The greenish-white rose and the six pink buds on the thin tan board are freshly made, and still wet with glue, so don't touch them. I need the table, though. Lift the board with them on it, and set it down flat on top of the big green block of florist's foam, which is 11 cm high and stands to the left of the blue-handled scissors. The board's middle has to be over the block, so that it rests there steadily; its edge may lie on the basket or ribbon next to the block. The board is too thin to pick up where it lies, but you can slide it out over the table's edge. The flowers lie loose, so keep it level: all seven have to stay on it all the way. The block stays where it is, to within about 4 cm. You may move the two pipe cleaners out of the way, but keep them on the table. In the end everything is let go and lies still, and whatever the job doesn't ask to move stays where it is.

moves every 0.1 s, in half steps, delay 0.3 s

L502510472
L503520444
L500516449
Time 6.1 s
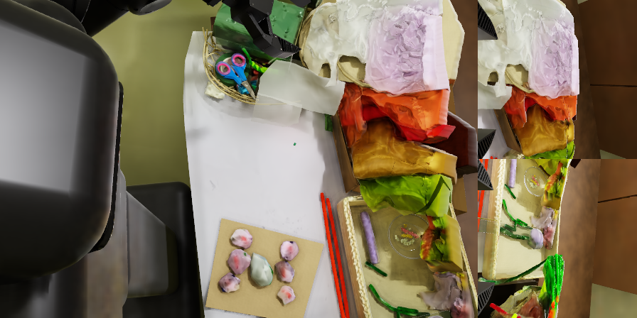C573 R546672220577561518522501403094e431658189 L535668357580558483479500402095e414657346

L500516449
L502520441502500502500e489496496
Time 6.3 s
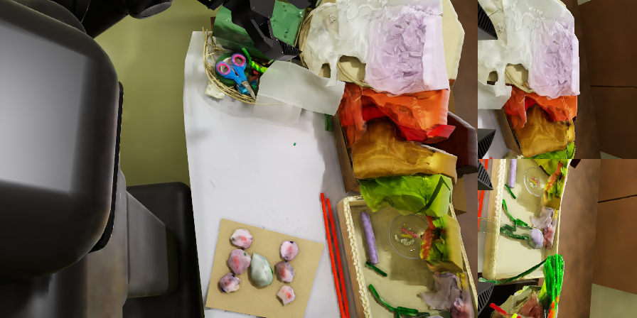C573 R546672220577561518522501403094e431658189 L535669355580558484480501402095e413657345

L500522429e488494500
L499524433
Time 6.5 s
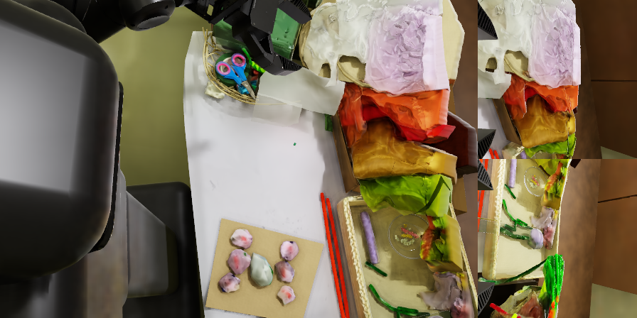C573 R546672220577561518522501403094e431658189 L535671349580558484480501402095e412658343

L500526429499504504500
L500524429
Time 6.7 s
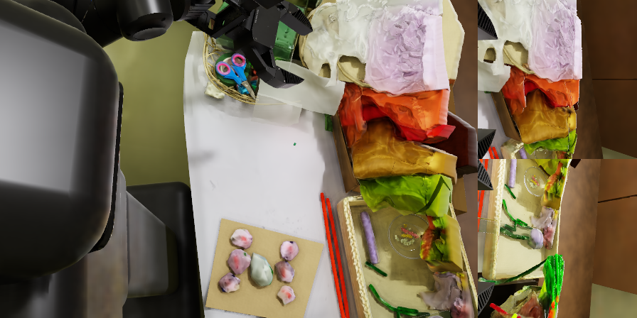C573 R546672220577561518522501403094e431658189 L536673342580558484480501402095e411657342

L502520431499502504500
L502522427499502504500
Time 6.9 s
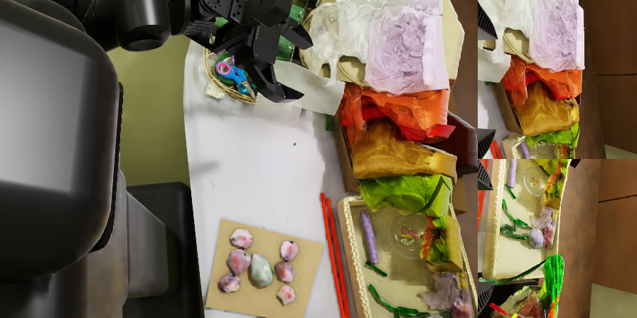C573 R546672220577561518522501403094e431658189 L536676336579560483479501402095e410657341

L504518429499504504500e516506503
L504522431501504504500e520508504
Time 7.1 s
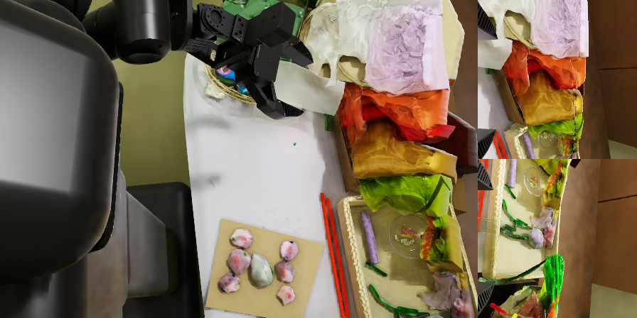C573 R546672220577561518522501403094e431658189 L536678330578561484479501402095e411658339

L503524433503504507500
L502524431499504506500
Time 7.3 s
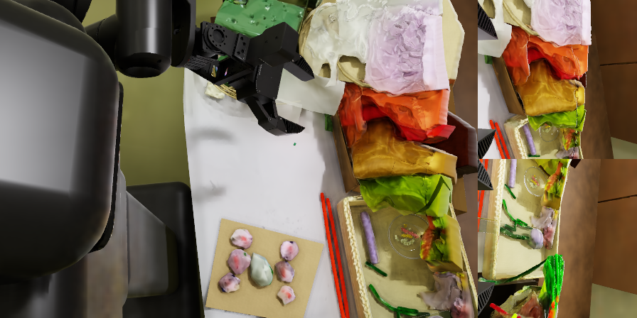C573 R546672220577561518522501403094e431658189 L536680322577562483478500402095e412659339

L504520431499502504500
L504524429501502506500
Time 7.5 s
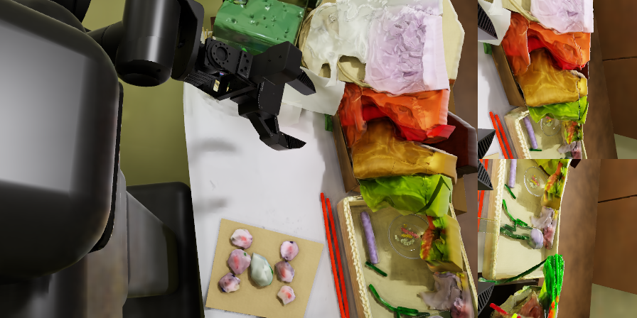C573 R546672220577561518522501403094e431658189 L536683316575564483477501403095e414660338

L502522429500504508500e537514487
L504520431500504508500e540514486
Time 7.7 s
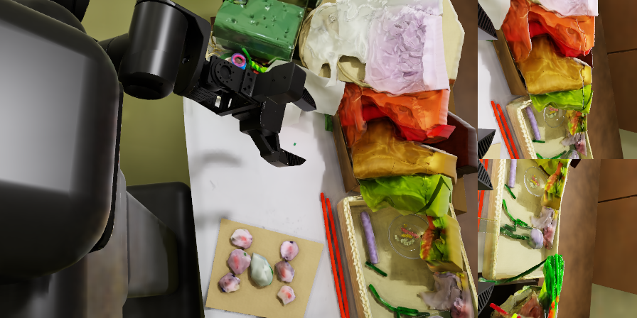C573 R546672220577561518522501403094e431658189 L537685310574565483477501403095e417661336

L505522434503504507500
L505520434503504507500
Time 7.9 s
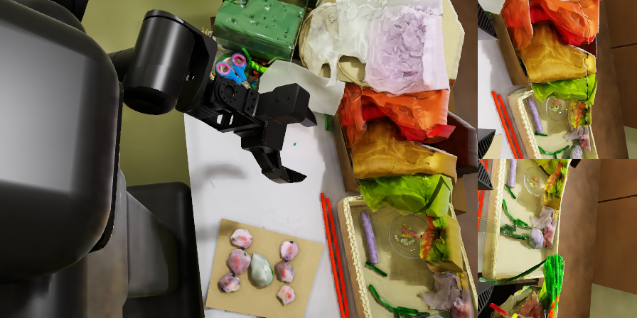C573 R546672220577561518522501403094e431658189 L537687305573566482476500403095e419662334

L503522433502504509500
L504522429502504509500
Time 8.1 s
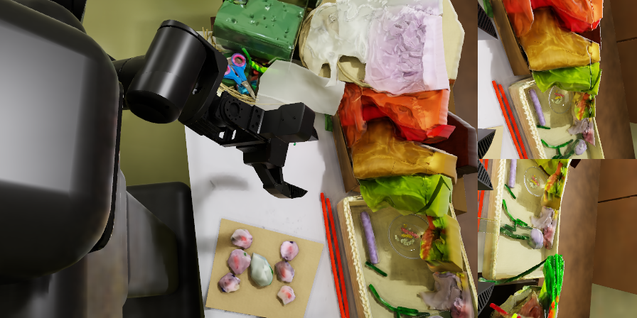C573 R546672220577561518522501403094e431658189 L537690297570569482475501403095e423664331

L502518441500504508500
L501518443500504508500
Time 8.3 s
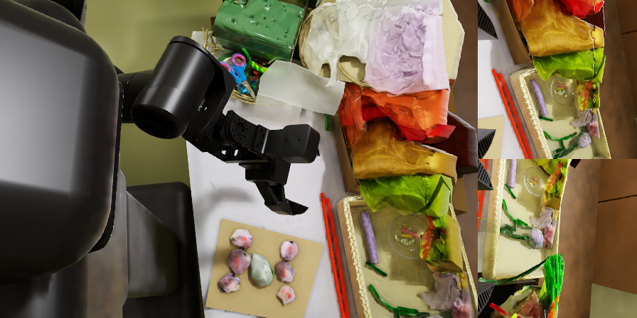C573 R546672220577561518522501403094e431658189 L538692291568571483474501403095e427665327

L504520438504504509500e544504472
L502514451503504507500e537504489
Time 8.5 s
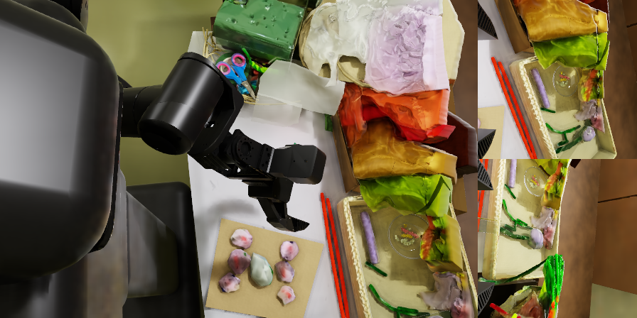C573 R546672220577561518522501403094e431658189 L538694284565573482473500404095e430665323

L506512462503502507500
L505518454502502509500
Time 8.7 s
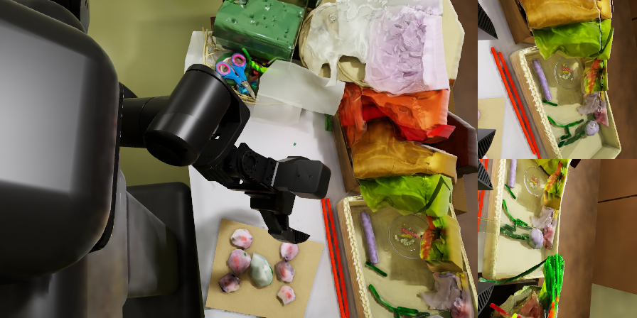C573 R546672220577561518522501403094e431658189 L537696278563576482472500404095e433666321

L506514469501502506500
L507510473501502504500
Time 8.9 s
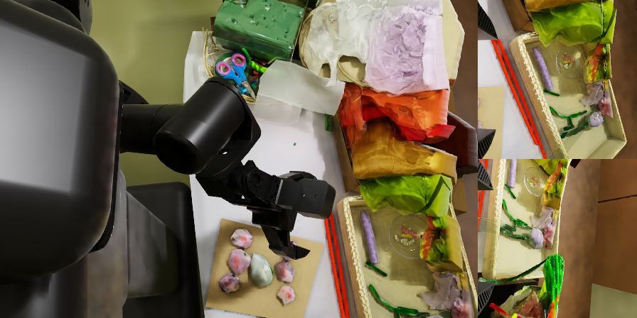C573 R546672220577561518522501403094e431658189 L537697274561577482471501404095e437666320

L503512466503502507500e542500506
L504510472
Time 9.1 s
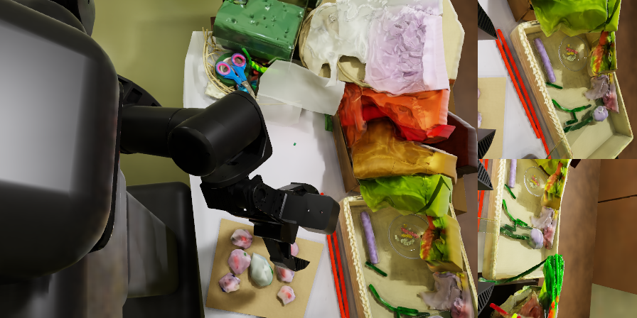C573 R546672220577561518522501403094e431658189 L538699270559579482470500405095e441666320

L506510481501502504500
L502508478501502504500
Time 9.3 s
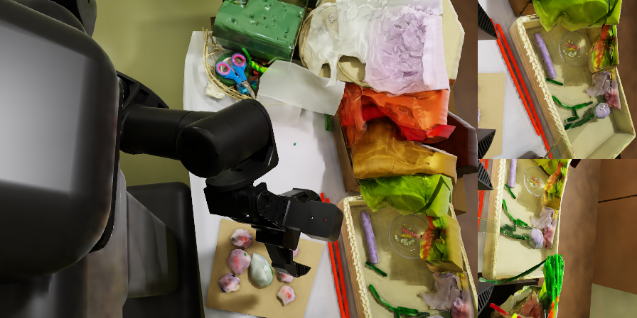C573 R546672220577561518522501403094e431658189 L538700266556580482470500405095e444666320

L505506476
L503502484
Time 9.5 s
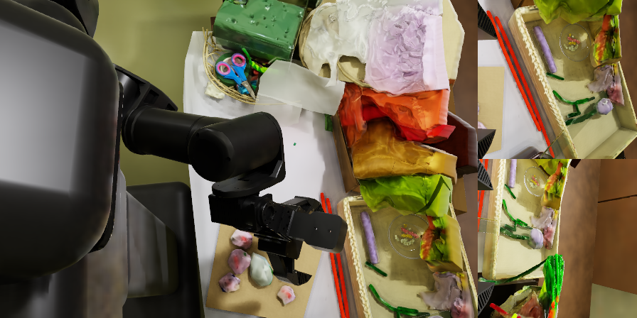C573 R546672220577561518522501403094e431658189 L538702265555581482469500405095e447666321

L500502488502502502500e524498513
L501504486e528498514
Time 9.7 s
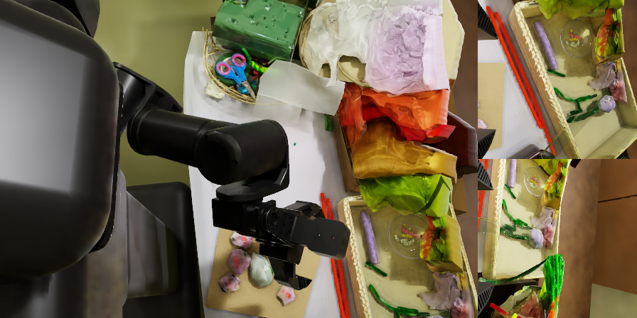C573 R546672220577561518522501403094e431658189 L538702263554582482469500405095e448666321

L504506491502502502500
L500504490
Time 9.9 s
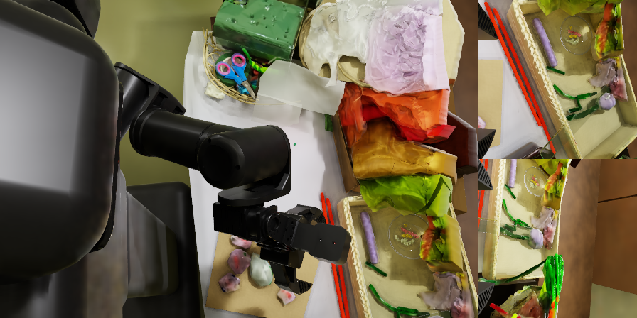C573 R546672220577561518522501403094e431658189 L538702262554582482468500405095e450666321

L502502488502500502500
L502504488e528496514
